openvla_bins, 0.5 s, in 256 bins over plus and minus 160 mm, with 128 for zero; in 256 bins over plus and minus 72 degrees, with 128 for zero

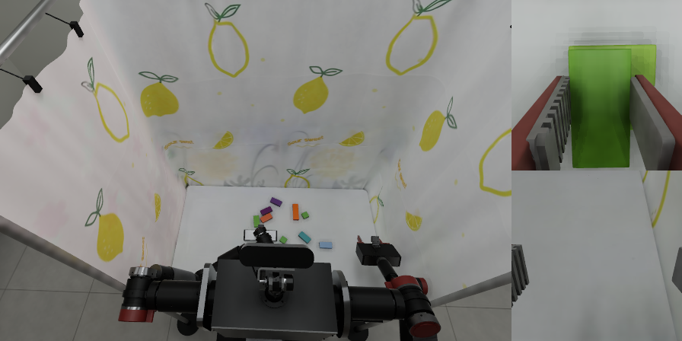R 481 293 1216, 7 -29 96, 100 3 -6, 70. L 25 318 1333, 3 31 95, 100 2 -4, 27. Camera 1337, -2 -56 -83

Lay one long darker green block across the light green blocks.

128 128 128 128 128 128 255 124 131 137 128 128 128 76
